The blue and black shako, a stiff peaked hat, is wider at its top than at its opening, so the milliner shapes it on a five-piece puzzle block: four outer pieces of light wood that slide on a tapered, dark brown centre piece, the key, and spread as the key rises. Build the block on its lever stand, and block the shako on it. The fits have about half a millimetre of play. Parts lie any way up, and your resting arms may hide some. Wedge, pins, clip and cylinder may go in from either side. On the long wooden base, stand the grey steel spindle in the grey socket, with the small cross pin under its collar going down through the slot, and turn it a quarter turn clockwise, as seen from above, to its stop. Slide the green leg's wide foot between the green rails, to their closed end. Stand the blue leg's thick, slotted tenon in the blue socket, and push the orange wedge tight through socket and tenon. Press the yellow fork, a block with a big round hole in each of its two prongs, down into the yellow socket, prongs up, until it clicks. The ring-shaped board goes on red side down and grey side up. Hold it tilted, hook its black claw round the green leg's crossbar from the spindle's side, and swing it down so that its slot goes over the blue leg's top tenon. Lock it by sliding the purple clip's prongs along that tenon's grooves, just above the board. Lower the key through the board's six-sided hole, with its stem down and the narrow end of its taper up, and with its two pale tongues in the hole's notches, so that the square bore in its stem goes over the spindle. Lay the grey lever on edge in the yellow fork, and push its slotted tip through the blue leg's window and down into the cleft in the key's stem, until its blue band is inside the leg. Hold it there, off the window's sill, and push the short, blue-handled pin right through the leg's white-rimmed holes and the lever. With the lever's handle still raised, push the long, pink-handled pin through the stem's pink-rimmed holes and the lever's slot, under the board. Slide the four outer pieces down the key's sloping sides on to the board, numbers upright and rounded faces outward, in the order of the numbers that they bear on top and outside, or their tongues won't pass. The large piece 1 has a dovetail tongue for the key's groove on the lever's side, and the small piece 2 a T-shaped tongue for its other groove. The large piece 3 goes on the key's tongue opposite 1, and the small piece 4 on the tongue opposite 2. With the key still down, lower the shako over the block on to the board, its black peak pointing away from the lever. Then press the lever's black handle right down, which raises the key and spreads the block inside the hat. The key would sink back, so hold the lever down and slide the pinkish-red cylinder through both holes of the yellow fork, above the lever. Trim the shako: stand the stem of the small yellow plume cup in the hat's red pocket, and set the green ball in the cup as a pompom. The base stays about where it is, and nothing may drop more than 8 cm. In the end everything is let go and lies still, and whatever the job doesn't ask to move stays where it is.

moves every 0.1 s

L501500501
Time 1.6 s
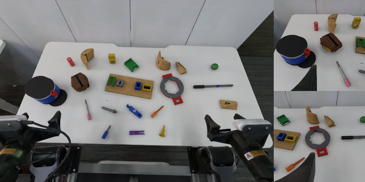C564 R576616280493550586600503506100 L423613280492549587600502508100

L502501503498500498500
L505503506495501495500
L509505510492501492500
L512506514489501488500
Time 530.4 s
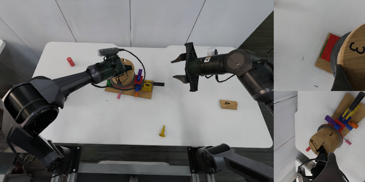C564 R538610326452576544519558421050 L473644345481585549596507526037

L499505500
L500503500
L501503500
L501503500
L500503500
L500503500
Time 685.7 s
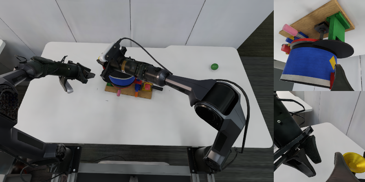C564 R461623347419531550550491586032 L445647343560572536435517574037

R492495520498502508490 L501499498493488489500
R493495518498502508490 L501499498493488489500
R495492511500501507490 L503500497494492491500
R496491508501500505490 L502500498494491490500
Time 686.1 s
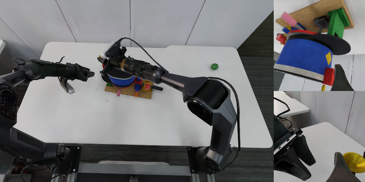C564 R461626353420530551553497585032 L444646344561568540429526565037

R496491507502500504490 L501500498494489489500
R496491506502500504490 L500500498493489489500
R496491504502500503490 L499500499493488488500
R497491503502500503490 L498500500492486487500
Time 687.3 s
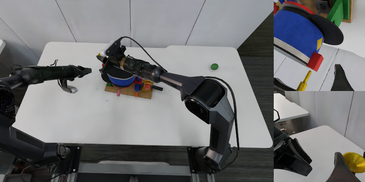C564 R459625355419527552553498585032 L440646346562559551422548540037

R499496500 L504501495498500497500
R500498499 L504501496
L503500497
L502499498
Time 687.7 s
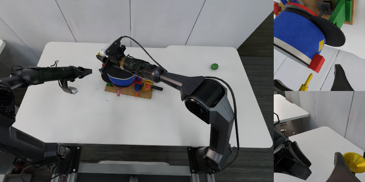C564 R459625355419526552553498585032 L441646345563559550423550539037

L501499499
L501500500
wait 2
R500502500
R500505500
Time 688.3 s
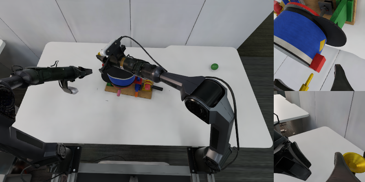C564 R459625355419526552553498585032 L441646345564559550423550539037

R500506501
R500508500
R500510500
R500513500
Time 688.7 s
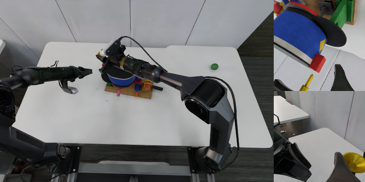C564 R459624355418525552553498585032 L441646345564559550423550539037

R500514500
R500515500
R500516500
R500516500
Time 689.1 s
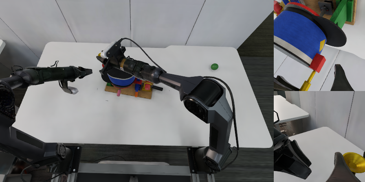C564 R459627354418525552553498585032 L441646345564559550423550539037

R500516500
R500516500499501500490
R500516500
R500514500
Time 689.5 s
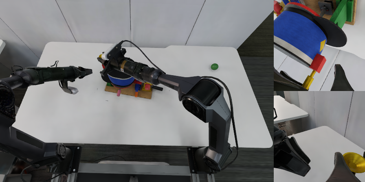C564 R459630355419525553554498584032 L441646345564559550423550539037

R500511500
R500508500
R500507500
R500507500
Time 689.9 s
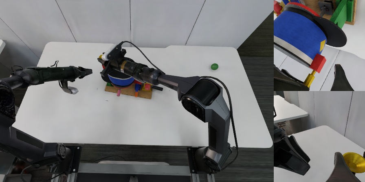C564 R459631355419525553554498584032 L441646345564559550423550539037

R500506499
R500504499
R500502499
R500501500
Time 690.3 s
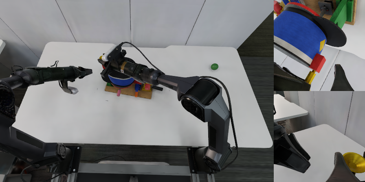C564 R459632355419526552554499584032 L441646345564559550423550539037

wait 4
R500500500501500500514
R500500500501500500514
R500499500501500500512
hold
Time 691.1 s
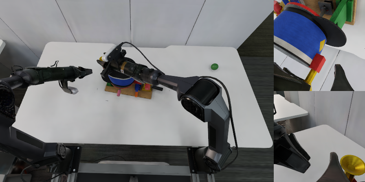C564 R459632355419525552554498584045 L441646345564559550423550539037

hold
hold
hold
hold
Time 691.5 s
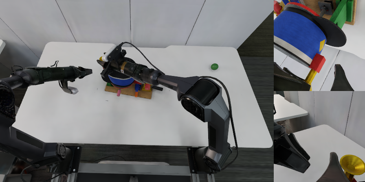C564 R460632355419525553554498584045 L441646345564559550423550539037

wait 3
R508498494
R517496488
R526491484
R530483484501501501500
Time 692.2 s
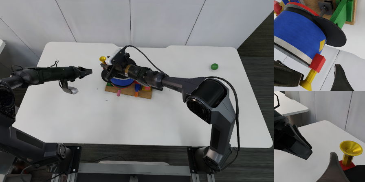C564 R465633350419528552554498584045 L441646345564559550423550539037

R536482491501504501500
R540485496501506500500
R541488500501507499500
R543493503501508499500
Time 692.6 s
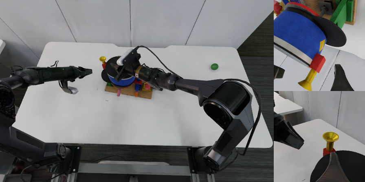C564 R478630349423529557559498581045 L441646345564559550423550539037

R543495505501508499500
R544497507500508499500
R531496505500506500500
R531496506500507500500
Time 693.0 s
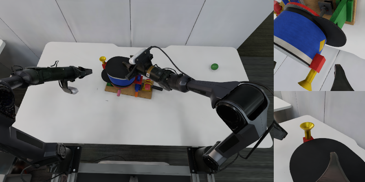C564 R492631351429531563566497575045 L441646345564559550423550539037

R535497506501508500500
R541498507501509499500
R530497506501506500500
R530498506501506500523
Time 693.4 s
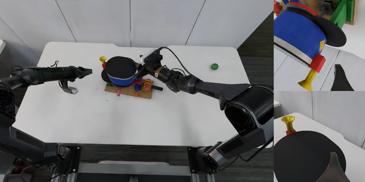C564 R503632353435533569572497569051 L441646345564559550423550539037

R533501507500507499523
R533502506500508499512
R538504507500509499500
R540505507500509499500
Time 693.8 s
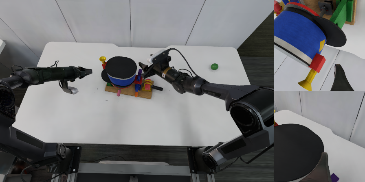C564 R514635355443535574578496562068 L441646345564559550423550539037

R542505507499510499500
R529501505500507499500
R529502505500507499500
R533504506500508499500
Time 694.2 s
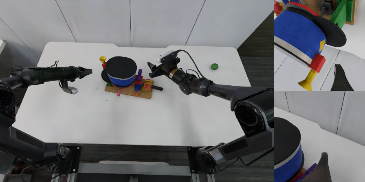C564 R526637357450537578583496555068 L441646345564559550423550539037

R540506506499510499500
R531503505500508500500
R531503505500508500500
R534504505500508500500
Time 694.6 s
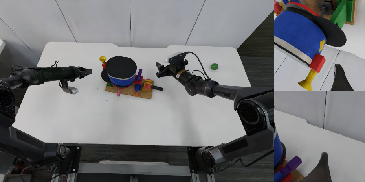C564 R537640359459539582589496546068 L441646345564559550423550539037

R540507506499510499500
R531504504500508499500
R530505503500508499500
R534506504499508499500
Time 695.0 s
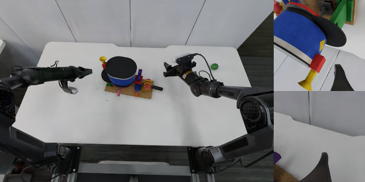C564 R548643360468541585593495537068 L441646345564559550423550539037

R541509504499510499500
R531507503499508500500
R530510502499508500500
R533512503498508500500
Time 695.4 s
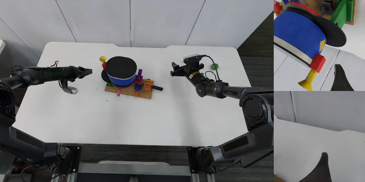C564 R560645362477542588596495527068 L441646345564559550423550539037

R540514503498510499500
R530511502498507500500
R530511502498507500500
R533513502498508500500
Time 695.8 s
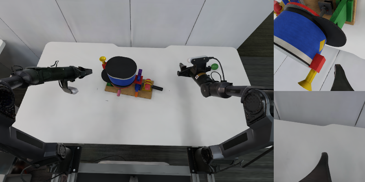C564 R572649362487545589598495517068 L441646345564559550423550539037

R539515502498510500500
R529511502498507500500
R530510502499507500500
R534510503499508500500
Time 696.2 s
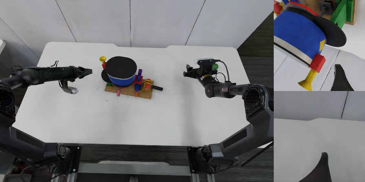C564 R583654362495547588600495508068 L441646345564559550423550539037

R540511504499510500500
R529507505500507500500
R530507505501506500500
R533509506501507500500
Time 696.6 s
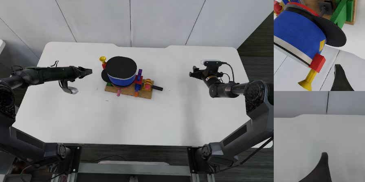C564 R594658363504549587600496498068 L441646345564559550423550539037

R540512506500509501500
R529508505500506501500
R529510505500506501500
R531512506500506501500
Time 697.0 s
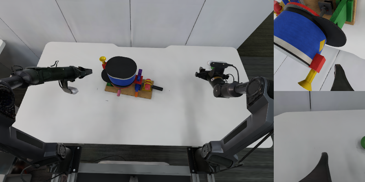C564 R605662364511550586599496489068 L441646345564559550423550539037

R537515507500507501500
R528511506501505501500
R527512507501505502500
R527513508501505502500
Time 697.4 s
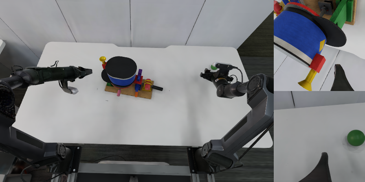C564 R615668365517551584598497482068 L441646345564559550423550539037

R528514509501505502500
R520510507501503501500
R515508507501502501500
R512507508
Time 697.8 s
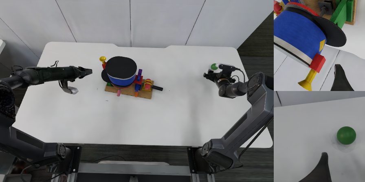C564 R622672366521552583597498477068 L441646345564559550423550539037

R512507509502501501500
R511506508
R509504507
R506501506
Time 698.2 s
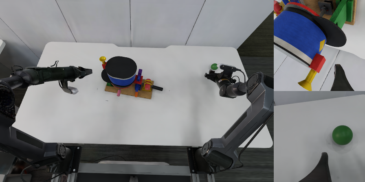C564 R626675368521551583597499476068 L441646345564559550423550539037

R504501506501500501500
R504502507
R504503508
R505504507
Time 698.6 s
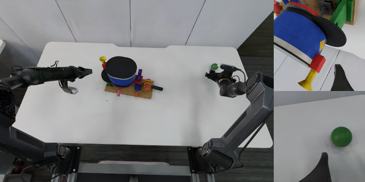C564 R627676369522551583597499475068 L441646345564559550423550539037

R503503505
R502502503
R500501503
R500500503
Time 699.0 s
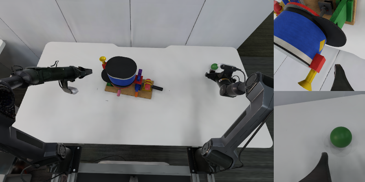C564 R628677370522551583597499475068 L441646345564559550423550539037

R500500503
R500500502
hold
hold
